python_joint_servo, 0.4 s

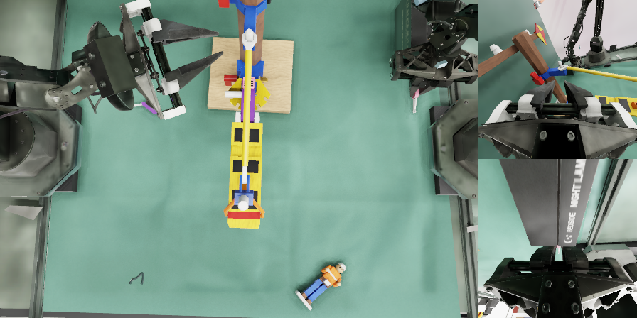R joints -51 -9 57 10 49 35, 126 -336 27, -16 1 -99, -6 -100 0, 7. L joints 4 -21 47 -43 -24 61, 88 62 307, 36 -93 -12, -88 -29 -39, 21. Camera -154 8 795, 17 3 -98, 1 -100 -3
right.servo_j([-0.895, -0.158, 1.001, 0.166, 0.857, 0.607])
right.gripper.move(0.007)
left.servo_j([0.074, -0.370, 0.820, -0.747, -0.420, 1.070])
left.gripper.move(0.021)

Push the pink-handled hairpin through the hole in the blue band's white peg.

right.servo_j([-0.885, -0.254, 0.934, 0.208, 0.948, 0.598])
right.gripper.move(0.006)
left.gripper.move(0.022)
